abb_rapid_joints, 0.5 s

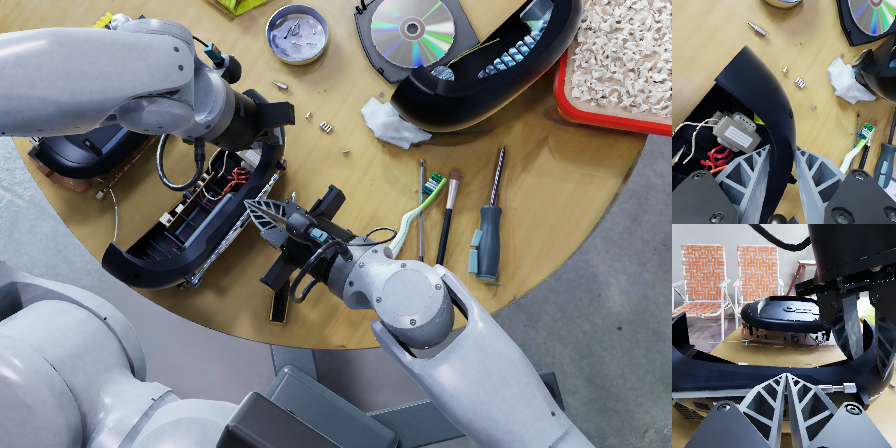R joints -59 -66 11 -98 30 12 14, 248 225 116, 6 94 -34, 100 -6 0, 0. L joints 144 11 -110 -118 -159 14 33, 327 250 101, 22 -30 -93, 54 -75 38, 18. Camera 105 10 1080, 18 12 -98, 54 -84 0
T_ROB_R: MoveAbsJ [-59.4,-65.9,10.8,-98.4,30.1,11.6,14.2], vmax, fine, tool0;
T_ROB_R: g_MoveTo 0.0;
T_ROB_L: MoveAbsJ [143.6,11.2,-109.6,-117.6,-159.5,13.7,33.1], vmax, fine, tool0;
T_ROB_L: g_MoveTo 18.2;

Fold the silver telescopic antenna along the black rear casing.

T_ROB_R: MoveAbsJ [-59.4,-66.5,10.3,-94.8,29.7,8.9,15.2], vmax, fine, tool0;
T_ROB_L: g_MoveTo 0.0;
